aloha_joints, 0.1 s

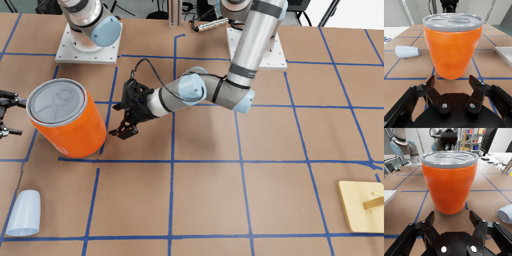R joints 43 -69 105 -81 -56 -152, 464 -454 111, 0 82 -57, 100 0 0, 88. L joints -114 -124 -109 -7 42 51, 464 -195 113, 0 -82 -57, -100 0 0, 89. Camera 870 7 807, -49 7 -87, 2 100 6
[-1.992, -2.172, -1.895, -0.117, 0.730, 0.897, 1.00, 0.752, -1.202, 1.840, -1.418, -0.984, -2.650, 1.00]

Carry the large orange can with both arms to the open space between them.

[-2.055, -2.212, -1.820, -0.094, 0.765, 0.816, 1.00, 0.795, -1.257, 1.907, -1.455, -0.955, -2.613, 1.00]
